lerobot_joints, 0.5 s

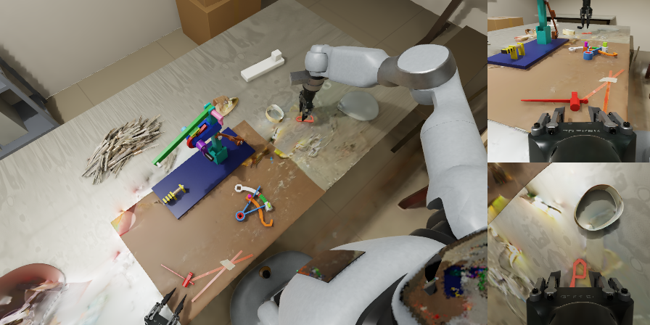R joints 18 49 -95 48 39 -23 -57, 558 -453 50, -1 1 -100, 88 -47 -1, 47. L joints 115 -32 -32 -82 -39 -36 53, 234 318 28, 44 -81 -39, -87 -49 4, 40. Camera 138 129 960, 36 -24 -90, -55 -83 0
{"right_j1.pos": 18.3, "right_j2.pos": 48.7, "right_j3.pos": -95.2, "right_j4.pos": 48.3, "right_j5.pos": 39.2, "right_j6.pos": -23.4, "right_j7.pos": -57.2, "right_grip.pos": 46, "left_j1.pos": 115.2, "left_j2.pos": -32.3, "left_j3.pos": -32.0, "left_j4.pos": -81.7, "left_j5.pos": -39.3, "left_j6.pos": -35.7, "left_j7.pos": 52.6, "left_grip.pos": 39}

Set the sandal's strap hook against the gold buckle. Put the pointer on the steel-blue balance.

{"right_j1.pos": 17.0, "right_j2.pos": 50.0, "right_j3.pos": -95.1, "right_j4.pos": 44.9, "right_j5.pos": 39.7, "right_j6.pos": -23.8, "right_j7.pos": -57.3, "right_grip.pos": 46, "left_j1.pos": 114.8, "left_j2.pos": -35.8, "left_j3.pos": -35.7, "left_j4.pos": -81.7, "left_j5.pos": -37.1, "left_j6.pos": -33.5, "left_j7.pos": 55.9, "left_grip.pos": 40}
